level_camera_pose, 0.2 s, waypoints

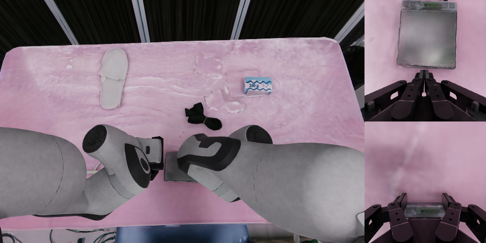R 63 841 170, -29 96 1, -2 1 -100, 58. L -96 835 174, 34 94 1, 2 1 -100, 1. Camera 858, -2 93 37, 100 2 0
R516710292471596501498501400058 L476709293534594501502501400001

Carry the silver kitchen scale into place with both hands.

R515708293478598500500500400058 L474707292531595500500500400001
